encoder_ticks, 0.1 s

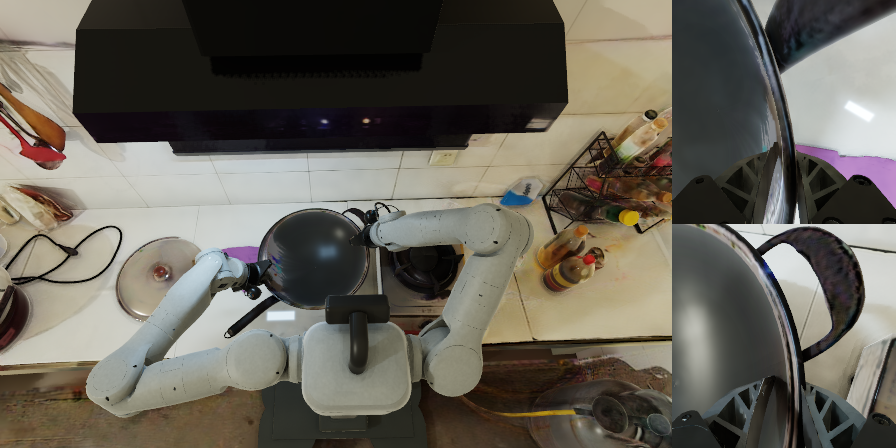R joints -138 70 115 -114 157 7 -10, 433 -46 152, 33 33 -88, 35 -91 -21, 20. L joints -8 13 23 -130 18 -32 -48, 291 245 151, 23 -41 -88, -42 77 -48, 14. Camera -131 46 1276, 48 -1 -87, -1 -100 1
475,2850,3360,755,3832,2125,1933,20,1958,2193,2312,573,2258,1680,1497,14

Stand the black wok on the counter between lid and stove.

451,2861,3364,760,3835,2108,1930,0,1969,2192,2331,587,2286,1672,1522,0
